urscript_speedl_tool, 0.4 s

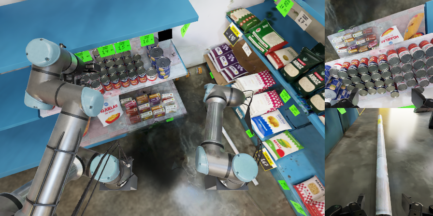R 461 1550 679, 31 65 -70, -92 1 -40, 66. L -335 657 515, -1 88 47, -100 0 -3, 88. Camera 1589, -1 89 45, 100 2 0

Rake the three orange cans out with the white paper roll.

speedl(in_tool([0.000, 0.000, 0.038, 0.00, 0.00, 0.00]), a=5) # right
rq_move(77) # right
speedl(in_tool([0.000, 0.000, 0.000, 0.00, 0.00, 0.00]), a=5) # left
rq_move(0) # left
